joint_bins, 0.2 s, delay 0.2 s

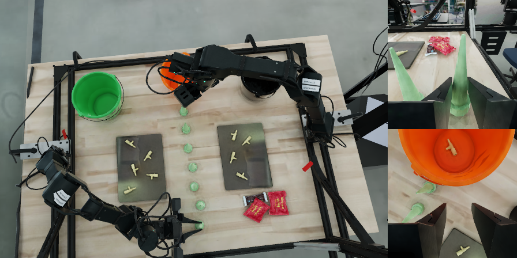R joints -21 120 111 -73 6 36, 173 -58 153, 15 9 -98, 53 -85 0, 30. L joints -41 130 59 52 -37 -12, -266 -1 58, -5 -96 -27, -100 5 0, 17. Camera -194 -6 1035, 25 -2 -97, -11 -99 -1

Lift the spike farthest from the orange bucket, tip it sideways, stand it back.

132 124 119 129 130 145 95 128 130 128 130 128 128 0
